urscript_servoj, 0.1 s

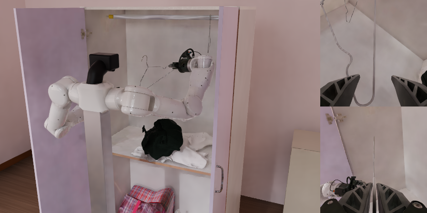R joints -22 -60 68 -65 36 48 70, 567 -89 620, 28 95 -13, 94 -30 -19, 6. L joints 76 -58 -84 -91 8 -24 -27, 574 170 415, 75 -65 11, -32 -50 -80, 43. Camera -1102 -877 944, 85 44 -29, 46 -89 0
servoj([-0.3767, -1.0418, 1.1794, -1.1398, 0.6202, 0.8324, 1.2268]) # right
rq_move(236) # right
servoj([1.3204, -1.0084, -1.4696, -1.5865, 0.1472, -0.4119, -0.4678]) # left
rq_move(114) # left

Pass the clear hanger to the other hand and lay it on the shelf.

rq_move(255) # right
servoj([1.2794, -1.0303, -1.4484, -1.5456, 0.1626, -0.4190, -0.4625]) # left
rq_move(116) # left
